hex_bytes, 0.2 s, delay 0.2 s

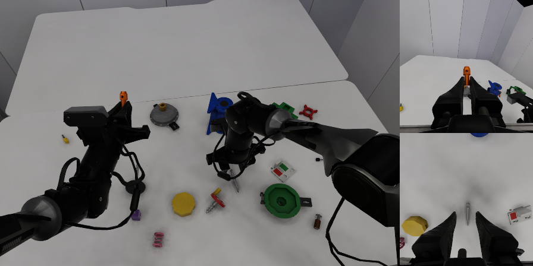R 86 644 372, -3 100 1, 97 2 23, 39. L -161 443 401, 13 9 99, 98 -17 -11, 9. Camera 688, 0 80 60, 100 0 0

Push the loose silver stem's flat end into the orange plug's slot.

8057FD7FE8008008009DF800800800800800800FFF
